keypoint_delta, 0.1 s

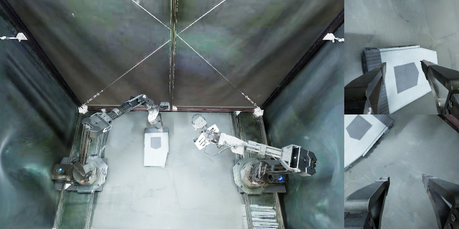R 156 1052 396, -40 82 40, 72 2 69, 46. L -40 1151 487, 51 68 -52, -5 -58 -81, 52. Camera 1247, 2 89 45, 100 -2 0

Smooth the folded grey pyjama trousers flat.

R500500500497499497504500503 L490446484505508506499508518
